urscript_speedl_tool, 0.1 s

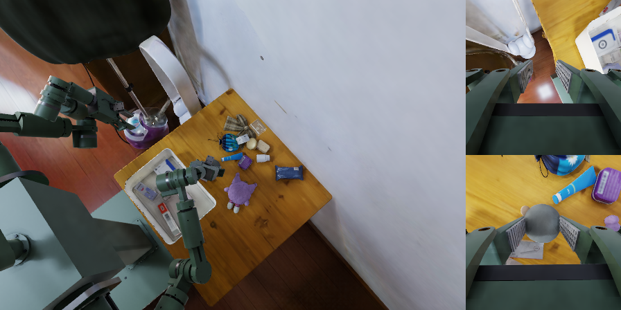R -82 1211 297, 12 94 32, 94 0 -35, 54. L -394 1068 442, 25 97 7, 25 0 -97, 42. Camera 1239, 0 96 28, 100 0 0

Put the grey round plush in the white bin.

speedl(in_tool([0.035, 0.000, -0.099, 0.00, 0.00, 0.00]), a=5) # right
rq_move(111) # right
speedl(in_tool([0.000, 0.000, 0.000, 0.00, 0.00, 0.00]), a=5) # left
rq_move(122) # left
